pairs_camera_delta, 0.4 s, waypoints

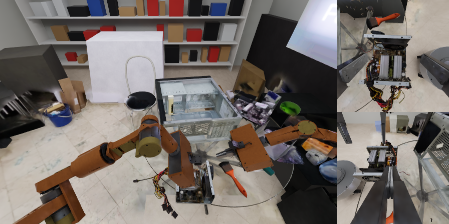R 202 170 568, -81 42 40, 3 -65 76, 0. L 95 218 527, 50 67 55, -2 64 -77, 83. Base. Camera 659, 0 -76 -65

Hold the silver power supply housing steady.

done
